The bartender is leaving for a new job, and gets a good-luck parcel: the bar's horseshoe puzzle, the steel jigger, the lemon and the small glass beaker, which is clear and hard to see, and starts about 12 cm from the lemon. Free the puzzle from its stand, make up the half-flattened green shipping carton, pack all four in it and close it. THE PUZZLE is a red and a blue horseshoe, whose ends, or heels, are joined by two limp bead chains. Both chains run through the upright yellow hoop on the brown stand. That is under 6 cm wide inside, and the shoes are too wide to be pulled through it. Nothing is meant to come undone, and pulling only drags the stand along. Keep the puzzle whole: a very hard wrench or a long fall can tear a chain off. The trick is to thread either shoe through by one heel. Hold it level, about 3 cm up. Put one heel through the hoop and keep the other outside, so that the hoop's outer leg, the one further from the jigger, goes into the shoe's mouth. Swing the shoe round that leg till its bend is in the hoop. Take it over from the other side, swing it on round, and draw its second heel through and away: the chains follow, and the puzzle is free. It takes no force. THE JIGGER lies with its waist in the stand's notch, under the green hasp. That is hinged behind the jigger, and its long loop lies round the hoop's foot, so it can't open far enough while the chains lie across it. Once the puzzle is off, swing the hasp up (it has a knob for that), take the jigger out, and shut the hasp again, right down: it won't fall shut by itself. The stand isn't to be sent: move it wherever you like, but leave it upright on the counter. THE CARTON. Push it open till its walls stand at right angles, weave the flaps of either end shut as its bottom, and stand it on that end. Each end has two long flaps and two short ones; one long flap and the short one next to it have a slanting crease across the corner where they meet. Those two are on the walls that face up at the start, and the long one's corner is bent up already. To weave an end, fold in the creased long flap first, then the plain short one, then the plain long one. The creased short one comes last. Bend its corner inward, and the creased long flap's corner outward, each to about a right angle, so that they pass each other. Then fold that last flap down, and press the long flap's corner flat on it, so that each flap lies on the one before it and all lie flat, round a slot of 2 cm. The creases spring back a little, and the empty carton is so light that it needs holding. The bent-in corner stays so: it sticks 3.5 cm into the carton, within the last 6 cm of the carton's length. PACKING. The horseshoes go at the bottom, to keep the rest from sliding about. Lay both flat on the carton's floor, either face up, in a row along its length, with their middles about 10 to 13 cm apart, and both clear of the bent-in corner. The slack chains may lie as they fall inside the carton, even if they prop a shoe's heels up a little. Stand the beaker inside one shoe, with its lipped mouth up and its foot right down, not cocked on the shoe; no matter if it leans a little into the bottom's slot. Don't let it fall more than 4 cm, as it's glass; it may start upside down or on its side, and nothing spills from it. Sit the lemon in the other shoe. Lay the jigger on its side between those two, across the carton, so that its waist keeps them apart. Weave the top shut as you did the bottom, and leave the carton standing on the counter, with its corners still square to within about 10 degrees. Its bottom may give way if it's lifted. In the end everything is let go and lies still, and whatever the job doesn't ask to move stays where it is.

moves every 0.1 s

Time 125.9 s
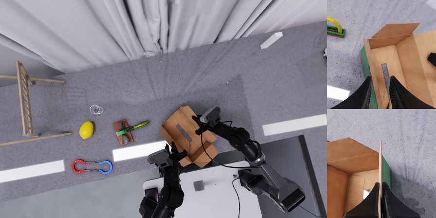C586 R538684255438570536573534560003 L508676225503577564586465538024

L511493507505523507500
L512493508505524507495
L513493508505524507500
L514492509505524506494
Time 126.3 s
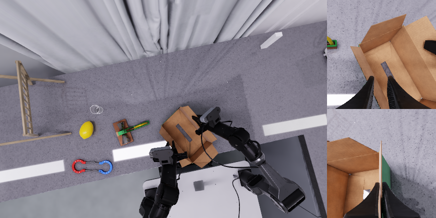C586 R538684255438570536573534560003 L509676227511577563596475515017

L515493510506524506495
L515494511506523506494
L516495511505523506500
L516494512505523505500
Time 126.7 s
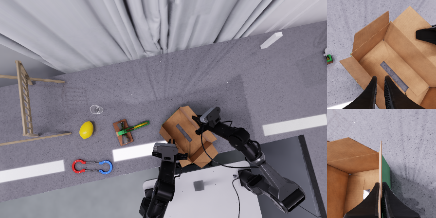C586 R538684255438570536573534560003 L510675229518577561598485490010

L516493511505523505500
L516494510505523505500
L516494508504523505500
L515494508504523505490
